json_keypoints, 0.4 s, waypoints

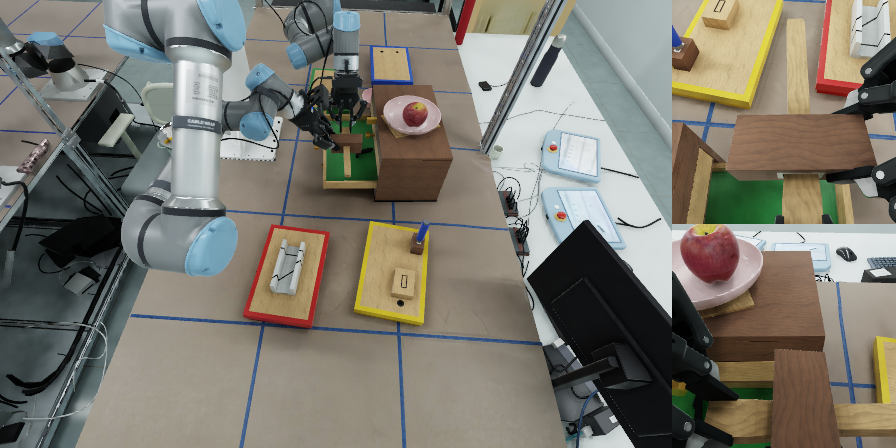R 381 -293 256, 67 6 -74, 7 -100 -1, 43. L 408 -229 261, 3 -45 -89, -100 -6 0, 28. Camera 415 -1131 1006, -2 57 -82, 100 5 1
{"right": {"points": [300.0, -299.8, 344.3, 378.3, -261.4, 256.1, 382.8, -324.2, 255.3]}, "left": {"points": [404.0, -174.8, 367.7, 383.9, -230.5, 260.6, 431.9, -227.4, 260.8]}}

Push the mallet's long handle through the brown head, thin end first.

{"right": {"points": [300.1, -300.0, 344.3, 379.8, -281.9, 255.8, 381.4, -304.0, 255.5]}, "left": {"points": [404.5, -181.3, 366.7, 398.2, -236.0, 259.6, 418.2, -234.7, 259.7]}}
